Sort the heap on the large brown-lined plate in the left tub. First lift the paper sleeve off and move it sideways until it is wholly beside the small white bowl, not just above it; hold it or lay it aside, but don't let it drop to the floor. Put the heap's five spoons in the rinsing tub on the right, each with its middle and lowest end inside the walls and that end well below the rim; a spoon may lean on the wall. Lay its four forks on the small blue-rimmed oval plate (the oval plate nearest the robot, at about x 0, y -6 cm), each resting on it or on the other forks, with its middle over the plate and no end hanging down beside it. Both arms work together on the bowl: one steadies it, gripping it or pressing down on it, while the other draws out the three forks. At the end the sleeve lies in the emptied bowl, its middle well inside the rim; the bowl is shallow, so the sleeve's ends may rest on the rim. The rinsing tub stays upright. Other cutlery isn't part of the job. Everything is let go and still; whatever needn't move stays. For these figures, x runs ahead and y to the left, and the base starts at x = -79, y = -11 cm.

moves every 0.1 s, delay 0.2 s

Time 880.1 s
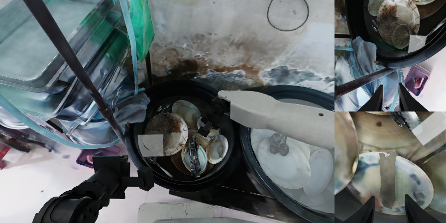C560 R556683332500600500421500561037e641597272 L476620277519577560509560420019e442633154 E497560

R500508499
R500508500
R501509500
R500509499
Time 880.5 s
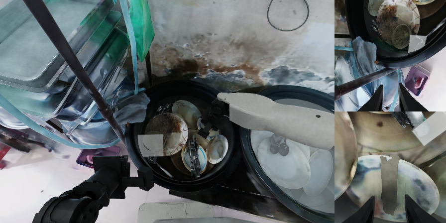C560 R557686332500600500421500561037e640598271 L476620277519577560509560420019e442633154 E497560

R501509499
R500508499
R500507499
R500507499
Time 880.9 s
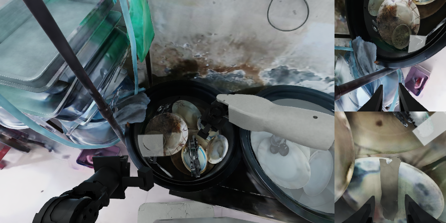C560 R557689332500600500421500561037e639599271 L476620277519577560509560420019e442633154 E497560

R500507499
R500508499
R500505499
R500503499
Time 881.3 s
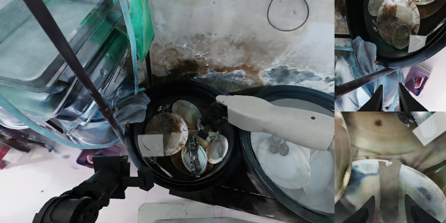C560 R557691332500600500421500561037e639599271 L476620277519577560509560420019e442633154 E497560

R500502500500501500495
R500502500500501500495
R500502499500500500492
R499501500500500500492
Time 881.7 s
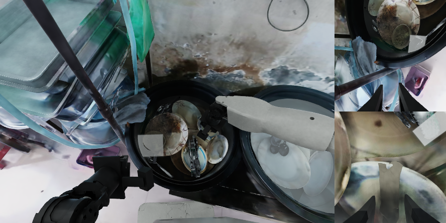C560 R557692332500600500421500561036e639600271 L476620277519577560509560420019e442633154 E497560

R500501500500500500492
R500501500500500500492
R500501500500500500492
R500501500500500500492
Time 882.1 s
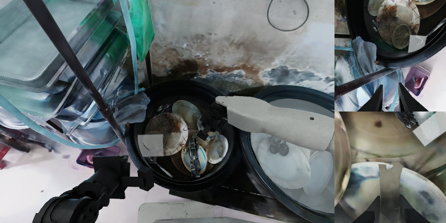C560 R557692332500600500421500561024e639600271 L476620277519577560509560420019e442633154 E497560

R500501500500500500492
R500502500500500500492
R501502500500500500493
R500501500500500500495
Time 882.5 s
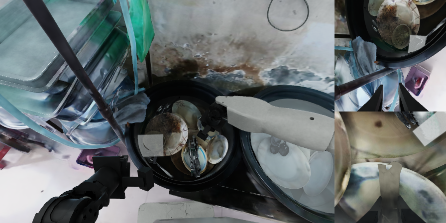C560 R557692332500600500421500561018e639600271 L476620277519577560509560420019e442633154 E497560

R500501500500500500506
hold
hold
R501502500
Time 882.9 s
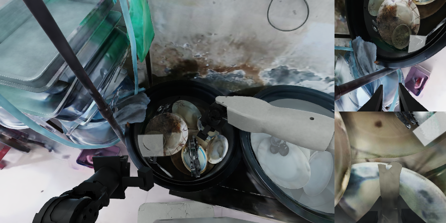C560 R557692332500600500421500561018e639600271 L476620277519577560509560420019e442633154 E497560

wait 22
R498491500
R496481500
R480474496501496503500
R468471496501492506500
R462473496501490507500
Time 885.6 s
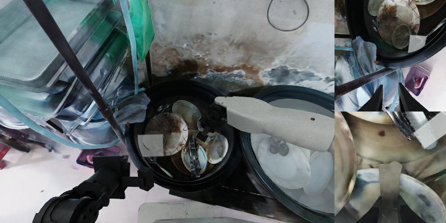C560 R555690329500600499420501560018e639600271 L476620277519577560509560420019e442633154 E497560

R463479495501491506500
R465484493501492505500
R465487491501491506500
R464489491500491506500
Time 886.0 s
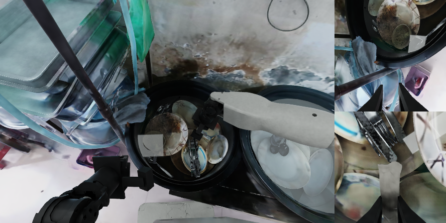C560 R544680329493600501415493552018e638598274 L476620277519577560509560420019e442633154 E497560

R465490491500491506500
R462493490501492506500e483512505
R461495489501492506500e482514504
R462498488501492505500
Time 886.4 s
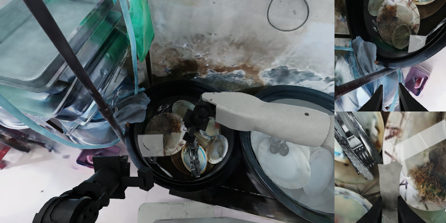C560 R530675325484599499410486540018e633600277 L476620277519577560509560420019e442633154 E497560

R463503485500492505500
R463506483500492505500
R465505485500492505500
R465507486500492504500
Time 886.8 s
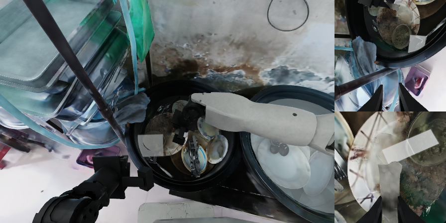C560 R515673322477597500407478531018e626603279 L476620277519577560509560420019e442633154 E497560

R465509488500493504500
R467510488500494504500
R478508491500496502500
R485510494
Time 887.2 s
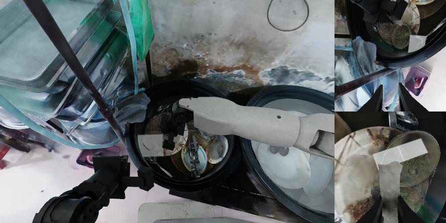C560 R502675318471596498406472521018e619606281 L476620277519577560509560420019e442633154 E497560

R487512497
R488514498
R488512495
R490510496
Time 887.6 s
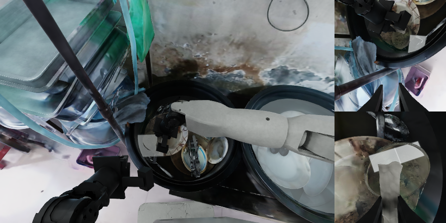C560 R496678316470595497406471519018e613609282 L476620277519577560509560420019e442633154 E497560

R492508498
R493508499
R493507498
R493508497e493509496
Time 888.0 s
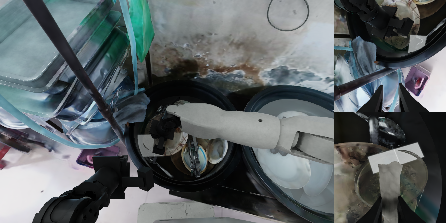C560 R493681316470595497406471518018e610611282 L476620277519577560509560420019e442633154 E497560

R494507498e494508496
R497506496
R499503499
hold
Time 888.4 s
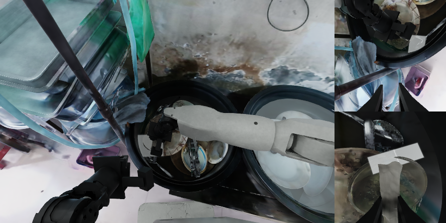C560 R490684314470595497406471519018e608613281 L476620277519577560509560420019e442633154 E497560

hold
hold
R499504501
R499507501
R498508501
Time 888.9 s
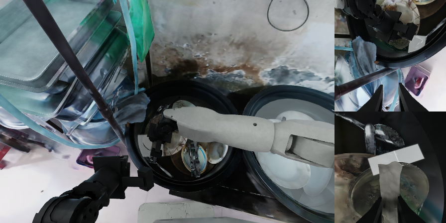C560 R490684314470595496406471519018e608613281 L476620277519577560509560420019e442633154 E497560

R498508501
R497508500
R498507500
R499505499
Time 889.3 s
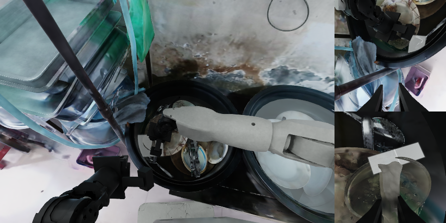C560 R490686315470595497406471519018e607614281 L476620277519577560509560420019e442633154 E497560

R499504498
R499503498500500500514
R499503498500500500514
R499503499500500500511
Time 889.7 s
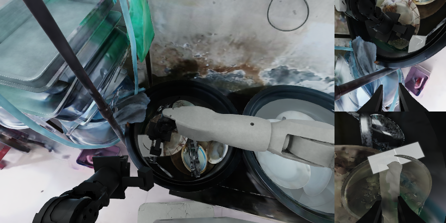C560 R490686316470595497406471519018e606614281 L476620277519577560509560420019e442633154 E497560

R499502498
R500502499
R500502499
hold
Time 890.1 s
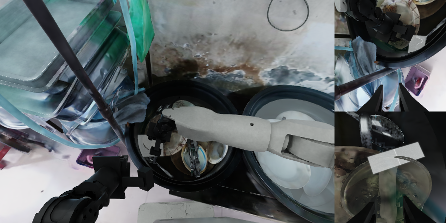C560 R490687316470595497406471519031e607614281 L476620277519577560509560420019e442633154 E497560

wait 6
R506486502
R513472503
R526460506498503497500
R537454516497507495500
R541451521497508495500
R542453517497507495500
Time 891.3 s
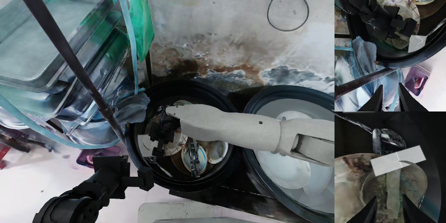C560 R493680312472596494406473519031e610612281 L476620277519577560509560420019e442633154 E497560

R543456512497507494500
R543456511497507493500
R545458510496507492500
R546458511495507491500
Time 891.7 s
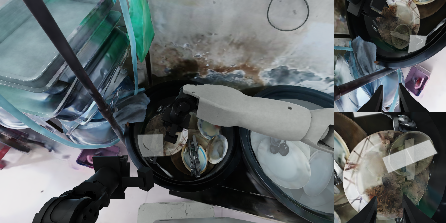C560 R511659318479597491406483531031e622602283 L476620277519577560509560420019e442633154 E497560

R548459511495507491500
R548459510496507491500
R530474507498505495500e519474503
R511490505e509484503
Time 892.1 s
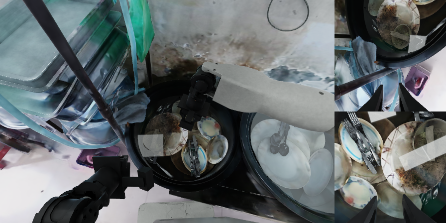C560 R528643320490598484408497540031e631592284 L476620277519577560509560420019e442633154 E497560

R502499502
hold
R499502499
hold
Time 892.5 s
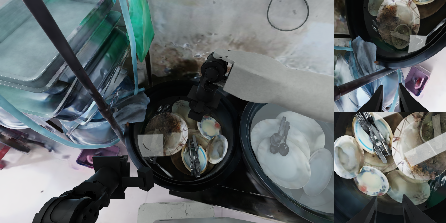C560 R534637323493599485410500543031e635585284 L476620277519577560509560420019e442633154 E497560

hold
hold
hold
hold
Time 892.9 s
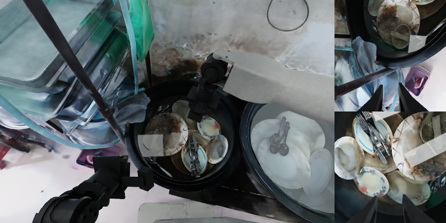C560 R534637323493599485410500543031e635586284 L476620277519577560509560420019e442633154 E497560

hold
hold
hold
hold
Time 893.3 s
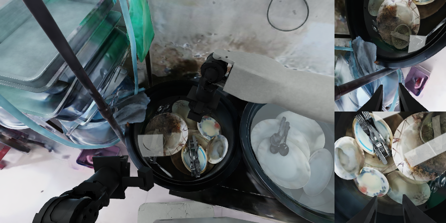C560 R534637323493599485410500543031e635586284 L476620277519577560509560420019e442633154 E497560

hold
hold
hold
hold
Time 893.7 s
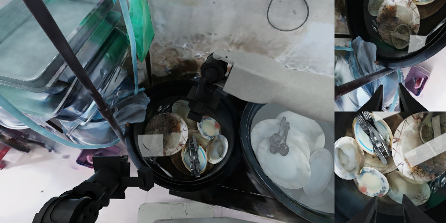C560 R534637323493599485410500543031e635586284 L476620277519577560509560420019e442633154 E497560

done
